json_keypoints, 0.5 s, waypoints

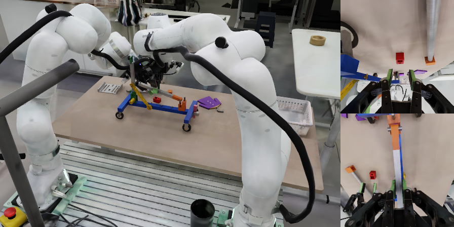R 424 86 148, 0 5 -100, -100 3 0, 15. L 553 149 63, -8 -65 -75, 98 -20 7, 39. Camera -731 -326 829, 80 24 -55, 29 -96 0
{"right": {"points": [423.6, 79.9, 268.2, 441.5, 85.7, 148.4, 406.6, 86.8, 148.3]}, "left": {"points": [562.9, 227.4, 153.0, 582.0, 143.2, 64.6, 524.6, 155.1, 60.4]}}

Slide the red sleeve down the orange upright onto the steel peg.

{"right": {"points": [423.5, 80.1, 268.1, 434.1, 85.9, 148.3, 414.1, 86.6, 148.3]}, "left": {"points": [562.8, 203.1, 110.2, 577.5, 121.9, 18.4, 520.6, 132.2, 18.4]}}
